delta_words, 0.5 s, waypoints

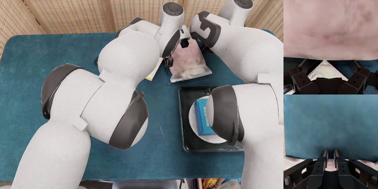R 286 824 554, -11 99 12, 19 14 -97, 15. L 90 833 504, -1 100 4, 27 4 -96, 85. Camera 847, -2 94 35, 100 2 0

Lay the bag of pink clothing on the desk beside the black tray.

R left 5 up 34 near 2 tipaway 0 L right 14 up 28 away 8 ccw 1 tipright 1 open 1
